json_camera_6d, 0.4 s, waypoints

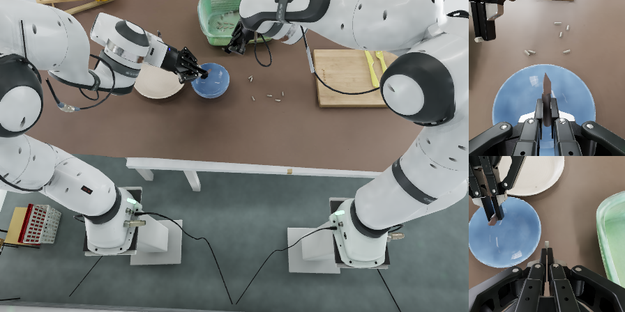R -18 -353 1001, -55 26 79, 10 -92 37, 4. L -103 -271 1004, 77 21 61, 4 93 -38, 11. Camera 923, 0 -37 -93
{"right": {"position": [-0.018, -0.353, 1.001], "rotation": [-0.827, -0.285, -0.484, 0.102, -0.924, 0.370], "gripper": 0.004}, "left": {"position": [-0.103, -0.271, 1.004], "rotation": [0.642, -0.312, -0.701, 0.041, 0.926, -0.375], "gripper": 0.011}}

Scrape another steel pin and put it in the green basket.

{"right": {"position": [0.025, -0.418, 1.032], "rotation": [-0.851, -0.352, -0.390, 0.201, -0.904, 0.377], "gripper": 0.000}, "left": {"position": [-0.105, -0.272, 1.005], "rotation": [0.645, -0.310, -0.698, 0.044, 0.927, -0.372], "gripper": 0.000}}
